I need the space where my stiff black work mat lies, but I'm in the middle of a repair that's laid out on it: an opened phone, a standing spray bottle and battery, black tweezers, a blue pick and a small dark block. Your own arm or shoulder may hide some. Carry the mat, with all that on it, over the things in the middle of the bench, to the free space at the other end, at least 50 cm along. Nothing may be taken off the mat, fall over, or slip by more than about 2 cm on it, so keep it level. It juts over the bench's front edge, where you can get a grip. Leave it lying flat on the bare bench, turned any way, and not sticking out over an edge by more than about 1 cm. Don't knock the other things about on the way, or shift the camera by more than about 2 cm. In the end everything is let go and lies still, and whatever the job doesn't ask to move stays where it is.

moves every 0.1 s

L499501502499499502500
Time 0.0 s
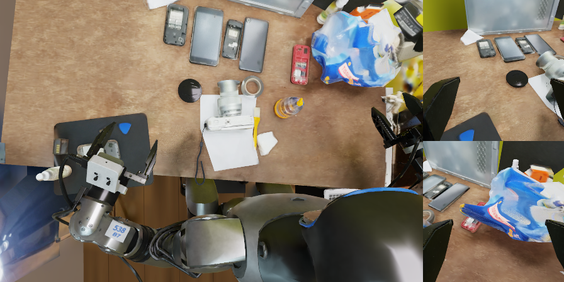C582 R611627274461530587592506539082e607631201 L479629255539528588592496461082e492638194

L498503504497498504500
L495507508493496511500
L492510511490495517500e486488491
L487514509487494522500e483484488
L486516507486495525500
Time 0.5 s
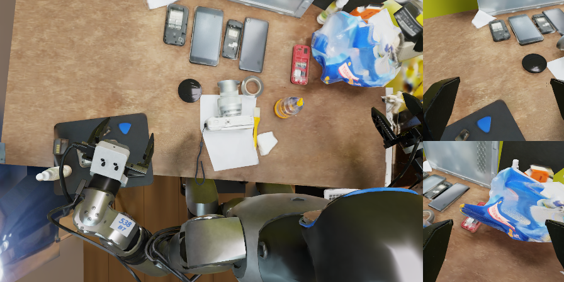C582 R611627274461530587592506539082e607631201 L476633259526546585593510466082e488634191

L482517500487496526500
L478517494486496528500
L475518485486498529500
L473517480486500529500
L470519471486503529500
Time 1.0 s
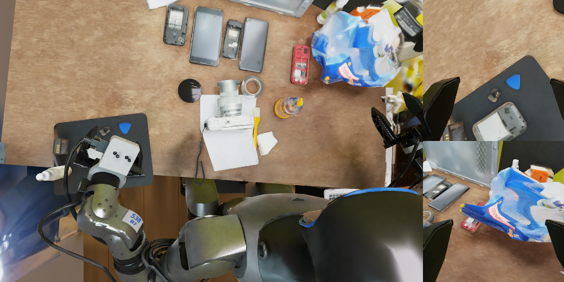C582 R611627274461530587592506539082e607631201 L468641254503568573586535464082e485628185

L468519465487505529500
L466521457489507529500
L466522454490509529500
L469524451493510529500
L472524450495511529500
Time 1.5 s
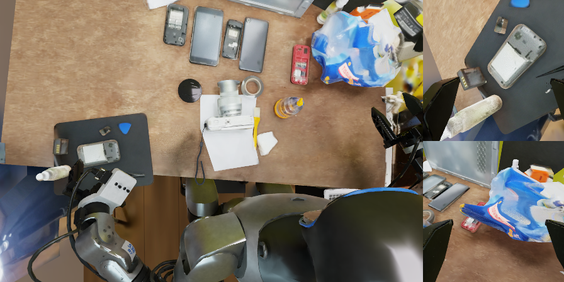C582 R611627274461530587592506539082e607631201 L455651236479576561564558449082e495621173

L480528452501511529500
L485530455505512529500
L496532465512510526500
L504531475516510523500
L508524486517507516500
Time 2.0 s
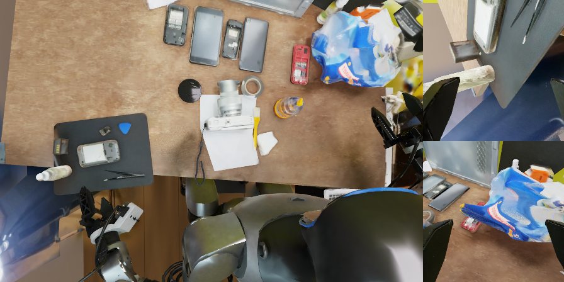C582 R611627274461530587592506539082e607631201 L450666220460551576525586456082e505624172

L510520490515506510500
L508513493511503505500
L506509495507502503500
L502503496503500502500
L500500496
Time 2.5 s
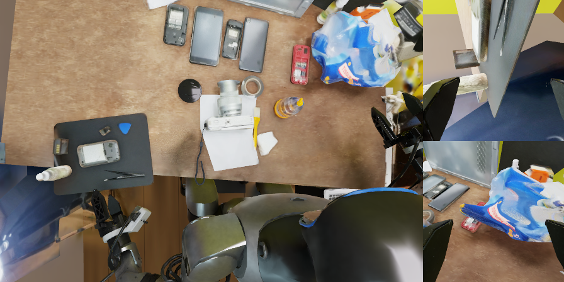C582 R611627274461530587592506539082e607631201 L453671220460536584517593468082e504627175

L498498496
L498499496
L498498496
L498498496
L498498496
L498499497
L498499498
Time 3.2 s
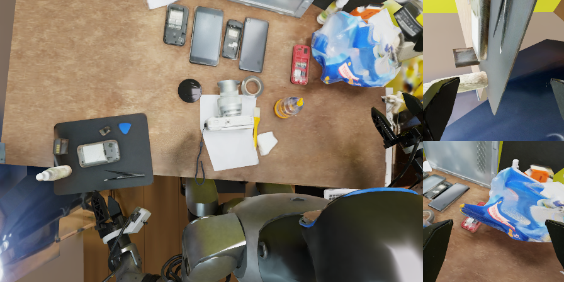C582 R611627274461530587592506539082e607631201 L453671219460536584516593468082e504627175

hold
hold
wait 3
L499500503503500501487
L497501506505501503487
L495505513511501505478
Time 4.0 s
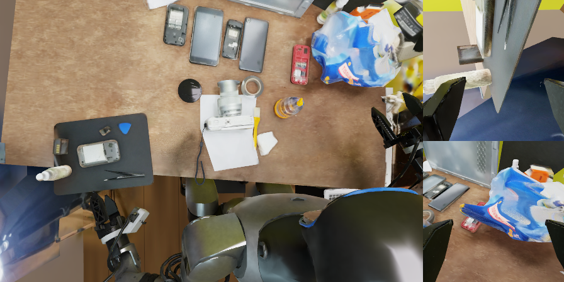C582 R611627274461530587592506539082e607631201 L452670219458533585514594470071e503628176

L494508518516501507485
L494510517517500507478
L496511514514500506485
L497510510511500504478
L499508509509501503485
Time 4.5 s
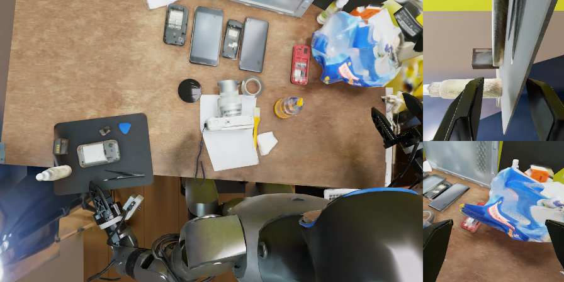C582 R611627274461530587592506539082e607631201 L447672227456504590502600496034e493634187

L502509505505501501478
L503507504503501501485
L504506502501501500484
L503504503500502499491
L504504503
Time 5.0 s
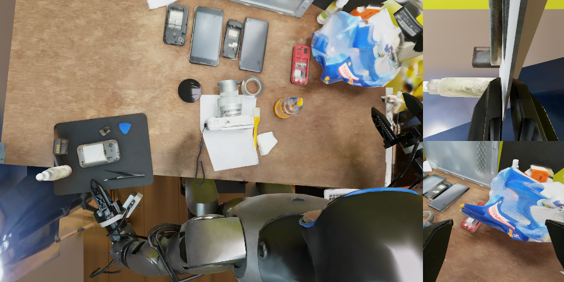C582 R611627274461530587592506539082e607631201 L447673227455500589500600500007e488635194

L504503504
L504502505
L504502505
L503502504500502500494
L502502502499501500494
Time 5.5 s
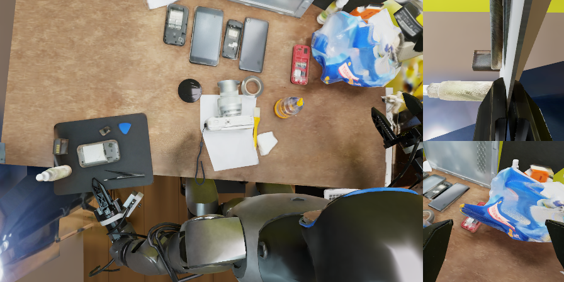C582 R611627274461530587592506539082e607631201 L447673228457499590500600501002e488635194

L502503500e501500498
L501502501
L501502500
L501502500
hold
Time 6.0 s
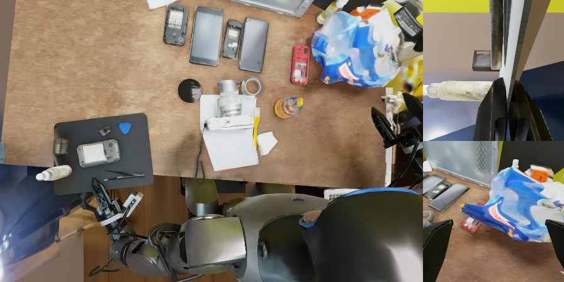C582 R611627274461530587592506539082e607631201 L447673228457499590500600501002e488635193

hold
hold
R497500503501500498500 L501498500
R494501506501499497500 L501494500
R484502514504498492500 L502485503
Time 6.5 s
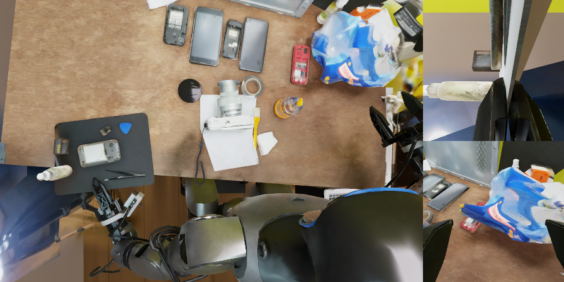C582 R611628274461530587592505539082e606631202 L448673228457500590500600500002e490635191

R475502520506497488500 L502476505501502500499
R466501523509495483494 L506465512502506500499
R462500523511494481494 L509455519504509501499
R459499519512493480494 L515447527506512502499
R459498515513493480500 L518442532508514503499
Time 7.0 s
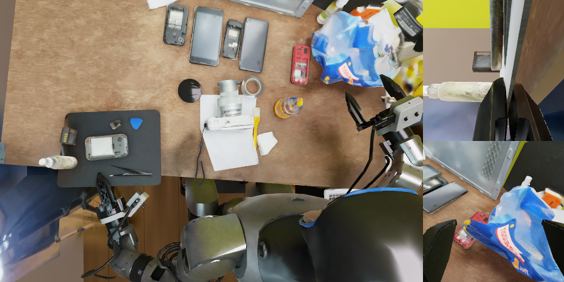C582 R597629283463528588587477544075e602635204 L454662234467507594503600494002e499631181

R459495510514493480495 L523445536507516503499
R461495505515493481500 L527448537507517502499
R462495500515493481495 L530453537507517502499e496493495
R462494497515493481500 L532455538507517501499e493495498
R463493494516493482495 L535460539506517501499
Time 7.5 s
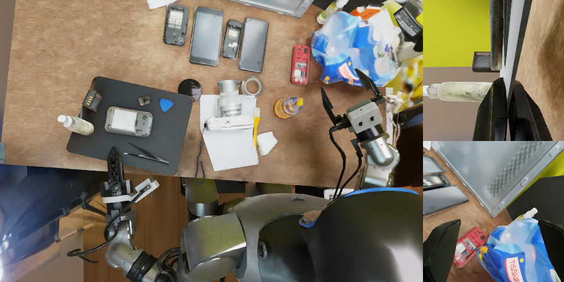C582 R582629285462522590572445543068e599635200 L466648249492506599501600494002e499629178

R464493491516493482500 L537462539507517500499
R465493487517492483495 L539465539507517500499
R466493485517492483500 L541468538507516499499
R468495484517492483495 L543471537506515499499
R469496483516492483500 L544473536506514499499
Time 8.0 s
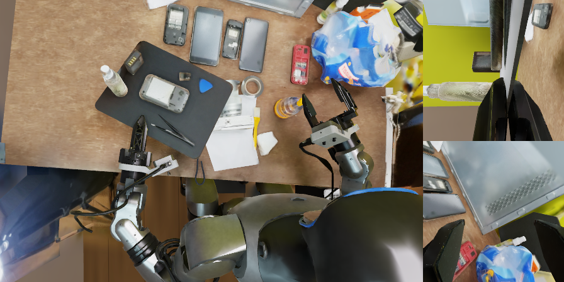C582 R570628279458512590550420534061e598633194 L483640266515506599499600494002e496633184

R470499481516492483495 L546477535506513499499
R471501480516492483500 L548480534505512498499
R472504479516492483495 L549484533505511498499
R474505479515492483500 L550487531505510499499
R476509480514491483495 L549490528505508499499
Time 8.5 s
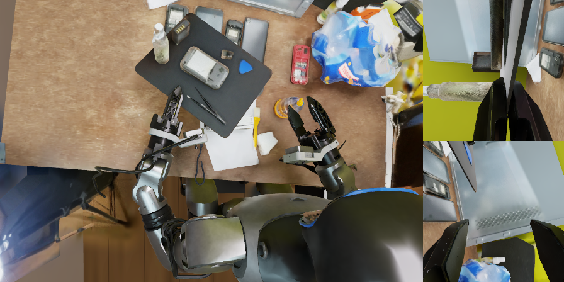C582 R561630272453504588526405519055e597630188 L500637280529505596500600495002e497639194

R477511481514491483500 L547492524504506499499
R480513483513492484495e495497493 L540493519505504499499
R482514485511493486500e494498494 L534492515505503499499
R486510489508494490495 L524490510506502499499
R490507492505495494500 L518489507506502499499
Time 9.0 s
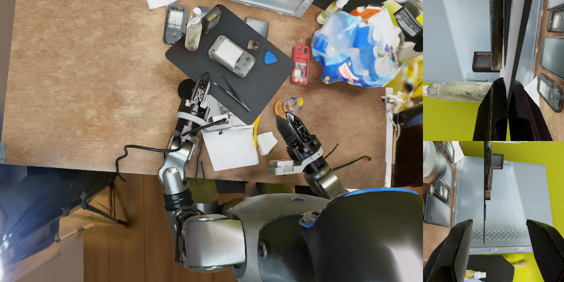C582 R554636266444501583500400502047e597629186 L515640288533507594499600493002e504644201

R493503495502497498500 L511487504506502499499
R495500496 L507484503507502498499
R496498497 L505482502507502497499
R496497498 L505482502507501497499
R496497498 L505482501507501497499
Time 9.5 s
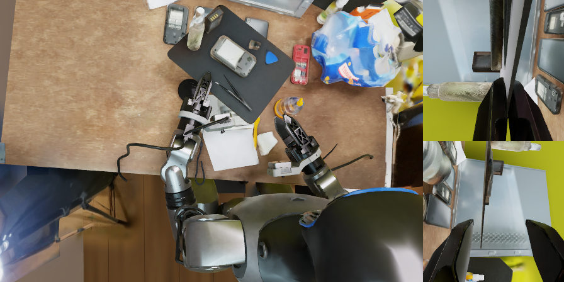C582 R553637265443502582498400501046e597629186 L516641289533508594498600492002e505644202

R496497498 L505482501507501497499
R497498499 L505484501507502498499
R499498499 L503489501504501498499
L502495500
hold
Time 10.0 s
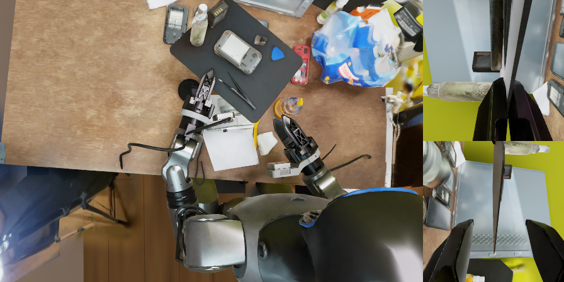C582 R553636265442501582499400501046e597629186 L517636289534501594500600499002e505644202

hold
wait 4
R498500503500500500494
R496500506500500500494
R490500514500500500491
R486501520500500500494
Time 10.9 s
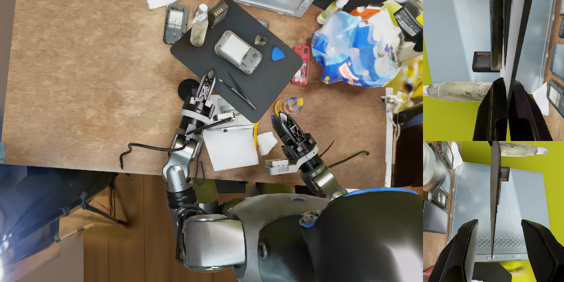C582 R550635267442500581500400500037e595631189 L517637289534501594500600498002e505644202

R484502523499500499492
R484504522498500499494
R486504519498500499492
R488504517499500499494
R491504514499500499491
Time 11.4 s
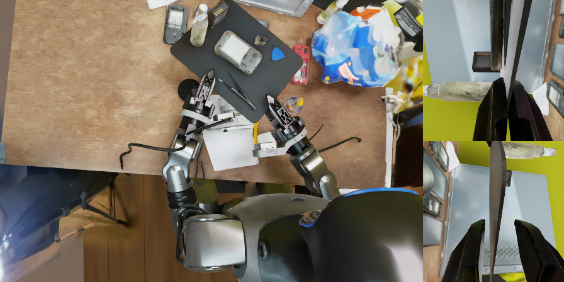C582 R544635276441500581499400500025e591637197 L517637289534502594500600498002e505644202

R492503512499500499494
R495502508499500500492
R496501506499500500494
R498502504499500500489
R498501503500500500492
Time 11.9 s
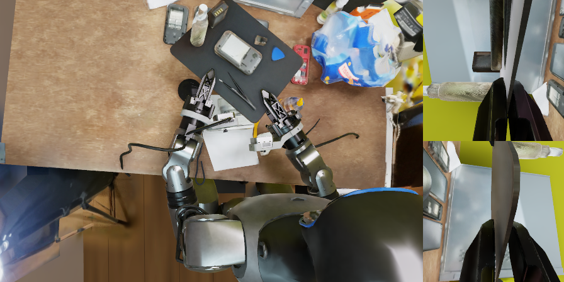C582 R543636279441501581499400501009e589638200 L517637289534502594500600498002e505644202

R499501502
R499500502
R499499501
R499499501
R499499501500500500494
R499499501500500500494
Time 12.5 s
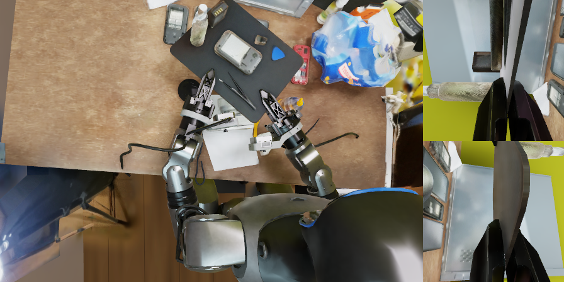C582 R542636279441502581499400501002e589638201 L517636289534501594501600499002e505644202

hold
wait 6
L500501500500501501514
L500500500500501501514
L500500500500500500511
R500497500
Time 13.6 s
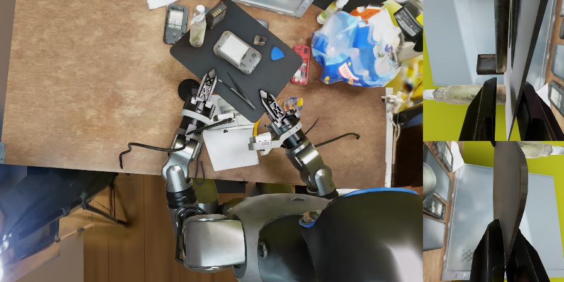C582 R542637279442503581497400502002e589638201 L517636289535501594500600499014e505644202

R500497500
R500497500
hold
L498501497500500500515
L496501493500500500515
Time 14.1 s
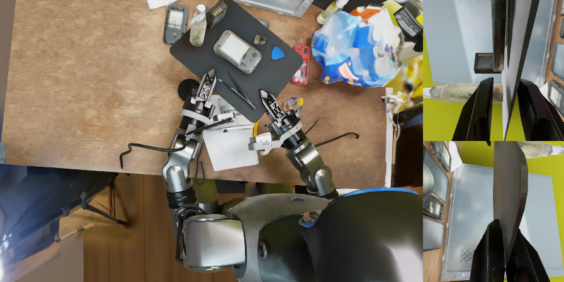C582 R542636279442502581498400501002e589638200 L517636289534501594500600499024e504644202

R503500499 L485500488500500500524
R506500498500502500499 L476499486500499500517
R515500496500504500499 L464498490501498500525
R522500495500507501499 L458498494501497499517
R533499492501509500499 L456500499500496499525
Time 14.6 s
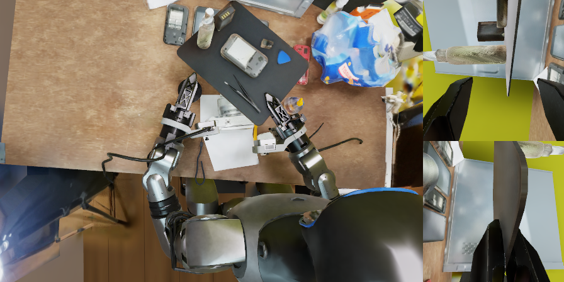C582 R547637277445503583498400502002e591636197 L505636285533501594499600499062e498641199

R540497490501512501499 L458501501499495499517
R547495488501513501499 L468501502500496499516
R550493487501514501499 L477500502500497499508
R552491485501514501499 L486500501500498499505
R552491483501514501499 L491499500
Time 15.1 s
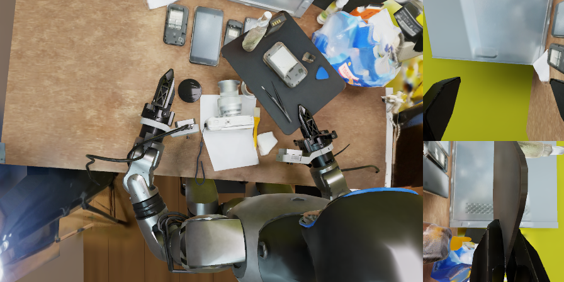C582 R567636271462503592499400502002e595628185 L496637285530501595501600499081e492639199

R552488482502514501499 L495499499
R551488480502513500499 L495499500
R550488477501513499499 L496499500
R549488475501512499499 L495499500
R546488472501512500499 L496500500
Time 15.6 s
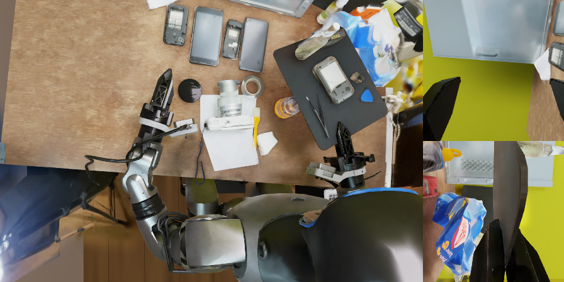C582 R586633262478502598500400502002e598616174 L495636285530501595501600499081e492639199

R545489469501512499499 L498501500
R542495464501513499499 L499501500
R539501460500513498499
R533509456499514499499
R528515454498514499499
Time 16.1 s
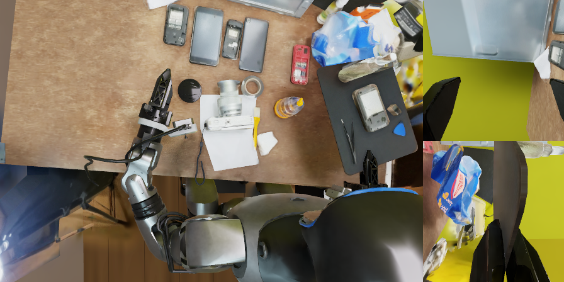C582 R602631245499499600501400499002e593602167 L495636285529501596501600499081e492639199

R522525454498514498499
R515533455496513498499
R511541457495513499499
R508544459495513499499
R507547461495512499499
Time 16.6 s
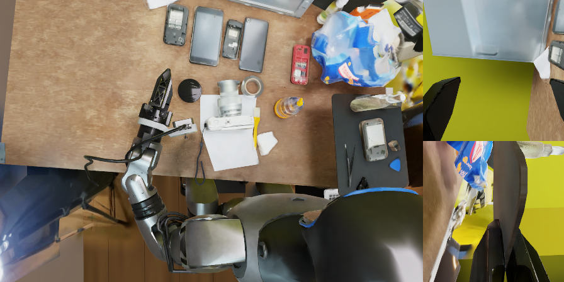C582 R608644229519497598502400497002e586606167 L495636285529501596501600499081e492639199

R505549462494512499499
R504550466493510499499
R504549468493510499499
R503545472492507499499
R503540475492506499499
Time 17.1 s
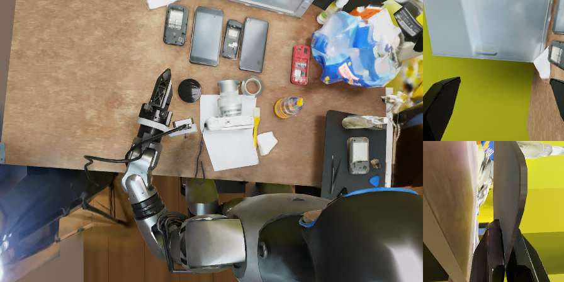C582 R608663221532497595502400497002e584620173 L495636285529501596501600499081e492639199

R503532480493504499499
R503528482493503499499
R503520483493502499499
R503515484493501499499
R503508485494501499499
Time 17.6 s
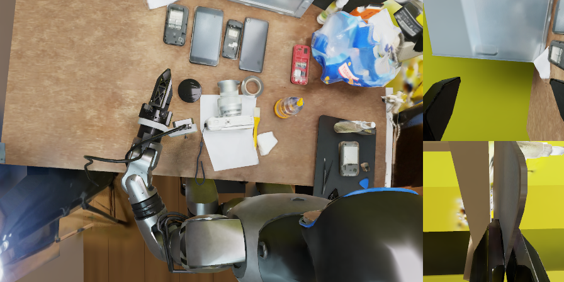C582 R608671219534499594502400499002e586627179 L495636285529501596501600499081e492639199

R503505488495501499499
R503503489495501499499
R503502489495501499499
R504503489495501499499
R503503490495501499499
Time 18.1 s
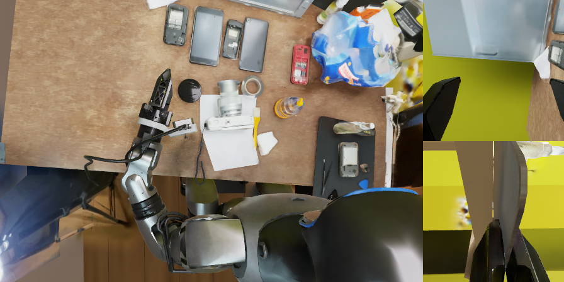C582 R608672219534500594502400499002e586627179 L495636285529501596501600499081e492639199

R503503491496501499499
R502501494497500499499
R502501496
R501501497
hold
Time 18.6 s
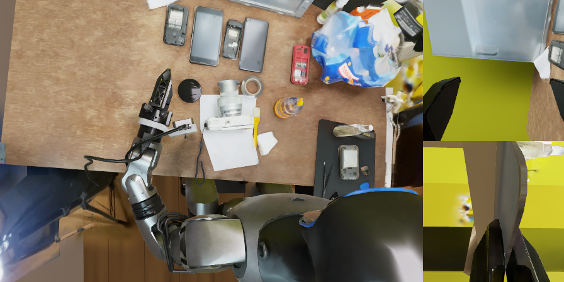C582 R609672217534502594501400502002e586626179 L495636285529501596501600499081e492639199

hold
R500501499499500500514
R500501499499500500506
hold
hold
hold
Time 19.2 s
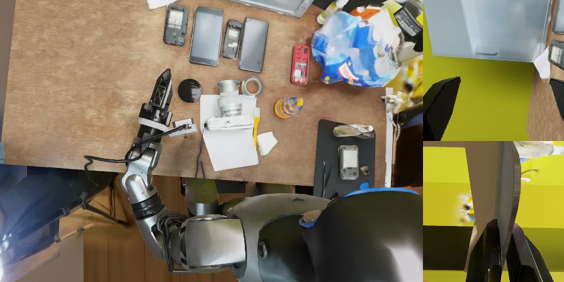C582 R609672216534503594501400503005e586626179 L495636285529501596501600499081e492639199

hold
hold
R500500500500500500540
R500500500500500500540
R500500501500500500540
R500500501500500500522
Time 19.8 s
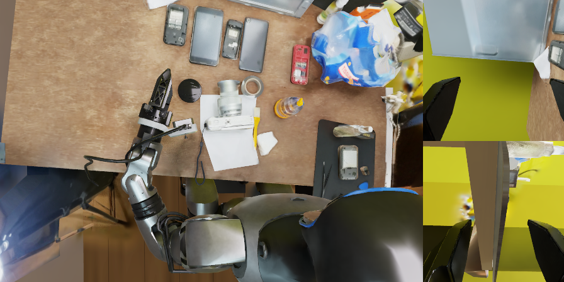C582 R609672216534503594501400503050e586626179 L495636285529501596501600499081e492639199

R500500501500500500510
hold
hold
hold
hold
R503501503500497501522
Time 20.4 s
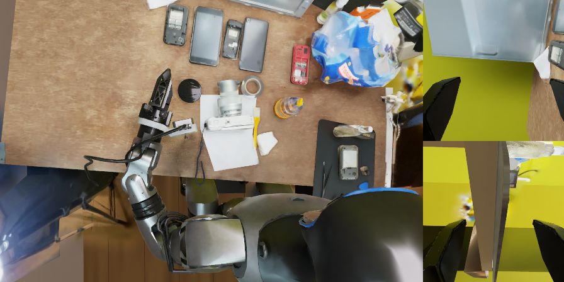C582 R609672217534503594501400503064e587626179 L495636285529501596501600499081e492639199

R506501506499494501522
R513503512498487501513
R516504517496483502500
R516506517496482502500
R515505515496483502500
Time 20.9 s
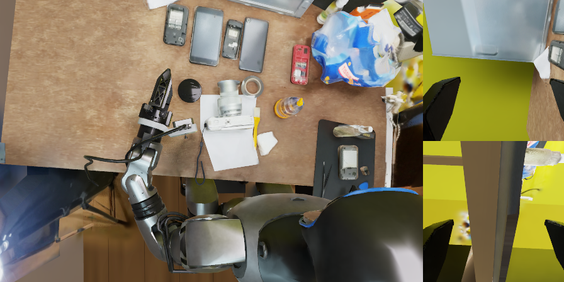C582 R616672223514506599500400506081e596626183 L495636285529501596501600499081e492639199

R509504513497490502500
R504503510497496502500
R501501512
R502500514
R503499516
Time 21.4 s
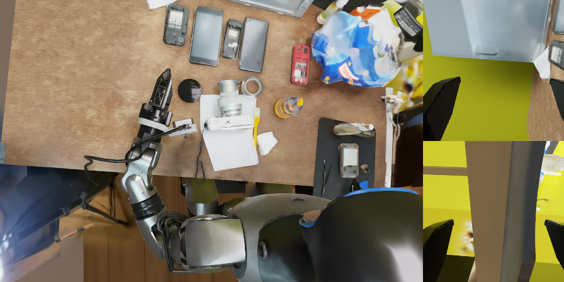C582 R617674226507511599501401511081e600627185 L495636285529501596501600499081e492639199

R503498518
R503498518
R503498519
R504498518
R504498519
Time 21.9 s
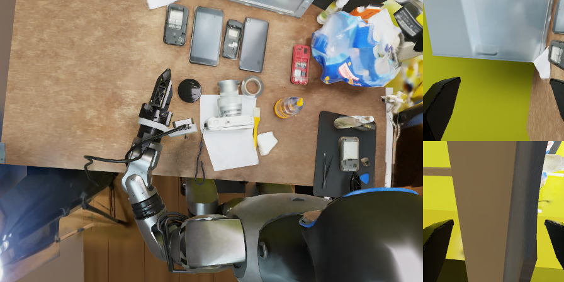C582 R617674231507512599501401511081e600626185 L495636285529501596501600499081e492639199

R504498519
R504498520503501499500
R503497518503500499500
R503497515
R502497512
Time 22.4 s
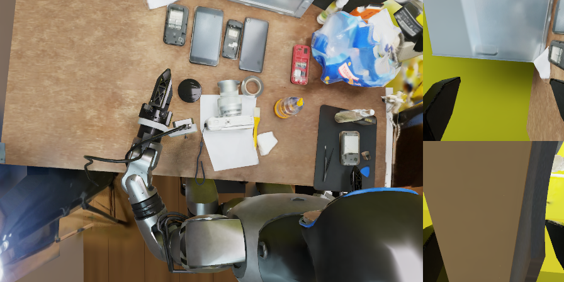C582 R618674235507511599501401511081e600627185 L495636285529501596501600499081e492639199

R502497510
R502497509
R502497508
R502497508
R502497508
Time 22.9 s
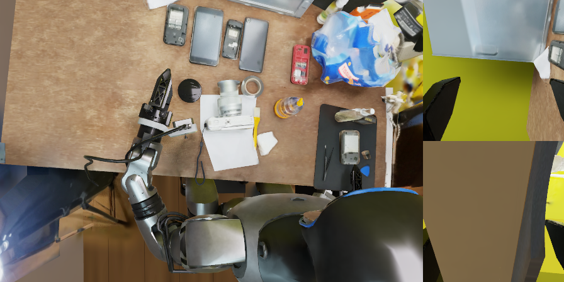C582 R618674235507511599501401511081e600627185 L495636285529501596501600499081e492639199

R502498506
R502498506
R502498504
R501499502
R501499501
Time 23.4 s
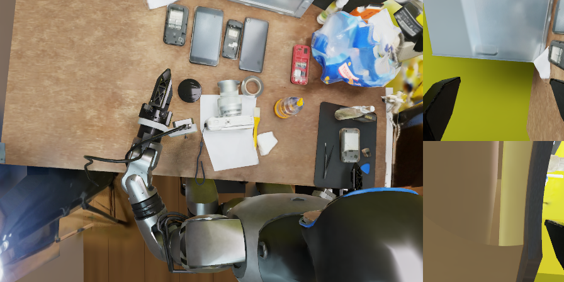C582 R618674237507510599501400509081e600627186 L495636285529501596501600499081e492639199

R501499501
R501499498
R501499495
R498499487500502500500
R496500478500503500500
R491501470499506500500
R487502466498508500500
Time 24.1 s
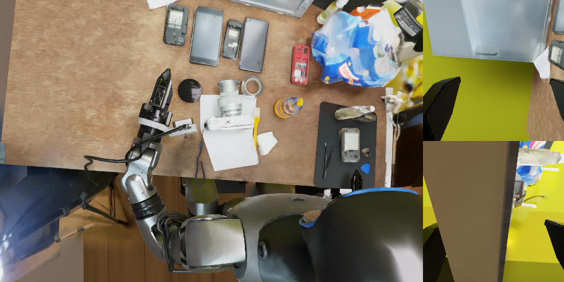C582 R617673230513508599501400508081e598627184 L495636285529501596501600499081e492639199

R483502465498511500500
R481500468499512500500
R481500473499512500500
R483500476499512500500
R487500483499509500500
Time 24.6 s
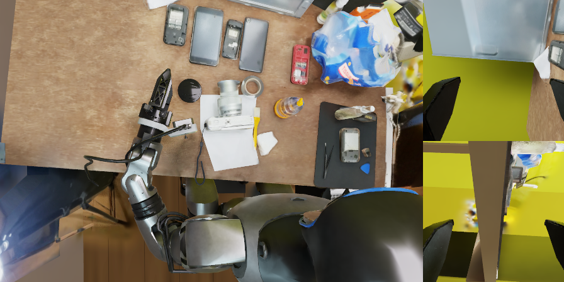C582 R611673219531509595503400508081e588625178 L495636285529501596501600499081e492639199

R490500487499506501500
R494500492
R495500494
R496501495
R496501495
R496501494
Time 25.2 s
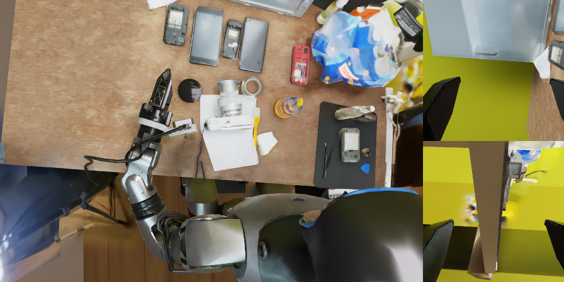C582 R610673218534508594503400508081e586625177 L495636285529501596501600499081e492639199

R496501494
R497501495
R497501497
R498501499
hold
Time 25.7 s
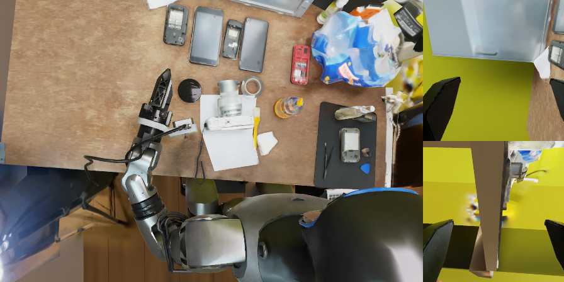C582 R609673217534509594504400509081e585624177 L495636285529501596501600499081e492639199

hold
hold
hold
hold
hold
